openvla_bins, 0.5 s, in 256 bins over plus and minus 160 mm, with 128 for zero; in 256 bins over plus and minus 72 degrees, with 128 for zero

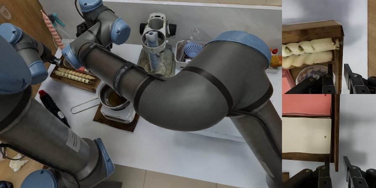R -158 -171 885, 2 42 91, 32 -86 39, 23. L -393 -147 877, 5 12 99, -92 -38 9, 21. Camera 753, -9 -44 -89

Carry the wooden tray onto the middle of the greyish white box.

128 128 128 128 128 128 0 127 126 129 129 128 128 0
